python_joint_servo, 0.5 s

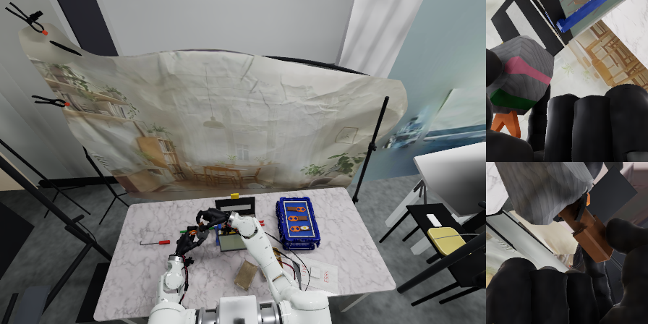R joints -64 -94 65 -82 -21 -17 36, 437 171 361, -58 82 -2, -82 -58 1, 11, tips -7 -146 192, 0 -157 183, -30 -137 94, -13 -136 82, 2 -128 80. L joints 112 -78 -98 -114 19 -10 -10, 427 177 265, 26 -97 -1, 96 26 -12, 43, tips -41 139 190, -29 184 186, -29 139 86, -18 136 76, 1 131 70. Camera -122 -17 1337, 70 -4 -71, -8 -100 -2
right.servo_j([-1.116, -1.633, 1.143, -1.434, -0.358, -0.301, 0.634])
right.gripper.move(0.011)
right.move_thumb(-0.007, -0.146, 0.192)
right.move_index(0.000, -0.157, 0.183)
right.move_middle(-0.030, -0.137, 0.094)
right.move_ring(-0.013, -0.136, 0.082)
right.move_little(0.002, -0.128, 0.080)
left.servo_j([1.950, -1.354, -1.716, -1.990, 0.331, -0.168, -0.178])
left.gripper.move(0.043)
left.move_thumb(-0.041, 0.139, 0.190)
left.move_index(-0.029, 0.184, 0.186)
left.move_middle(-0.029, 0.139, 0.086)
left.move_ring(-0.018, 0.136, 0.076)
left.move_little(0.001, 0.131, 0.070)

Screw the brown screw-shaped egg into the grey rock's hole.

right.servo_j([-1.339, -1.652, 1.087, -1.717, -0.652, -0.021, 0.396])
right.gripper.move(0.000)
right.move_thumb(-0.008, -0.147, 0.192)
left.servo_j([2.069, -1.561, -1.602, -2.128, 0.629, 0.033, 0.101])
left.gripper.move(0.021)
left.move_thumb(-0.041, 0.140, 0.190)
left.move_index(-0.030, 0.185, 0.186)
